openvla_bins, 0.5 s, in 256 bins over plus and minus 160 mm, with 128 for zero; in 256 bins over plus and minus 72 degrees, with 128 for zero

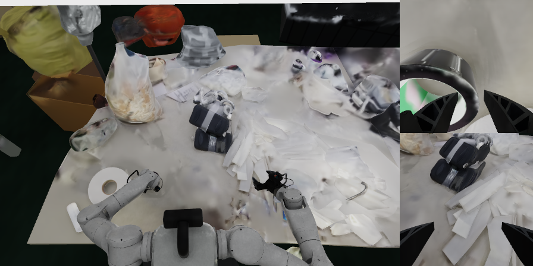R 340 241 1248, -35 -32 88, 91 -34 24, 89. L -335 334 1403, -27 37 89, -47 76 -46, 45. Camera 1416, 1 -53 -85

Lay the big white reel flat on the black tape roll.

128 128 128 128 128 128 253 77 122 93 121 135 131 162
